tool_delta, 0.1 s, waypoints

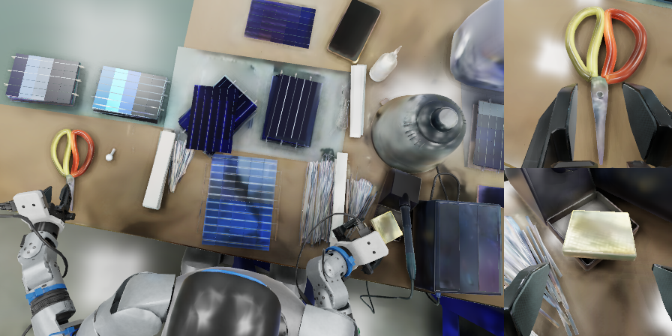R 269 830 -33, 74 56 36, 46 -4 -89, 79. L -436 805 74, -13 55 82, 99 -1 16, 34. Camera 864, 0 99 15, 100 0 0

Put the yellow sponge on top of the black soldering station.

R506499521499502504501 L500500500501500500501
